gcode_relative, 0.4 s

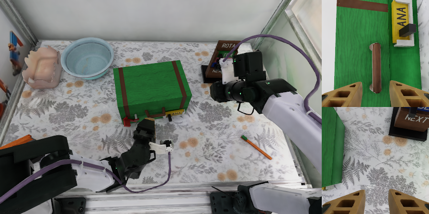R 353 -246 167, 57 9 -82, 17 -99 1, 24. L 257 -11 102, 91 -35 -20, -23 -4 -97, 28. Camera -5 1 702, 48 -7 -88, -4 -100 6

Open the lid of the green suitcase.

T1 G91 G1 X0.0 Y0.0 Z0.0 A0.0 B0.0 C0.0 S23.8
T2 G91 G1 X27.2 Y-12.9 Z-7.5 A0.2 B0.2 C-0.1 S29.0
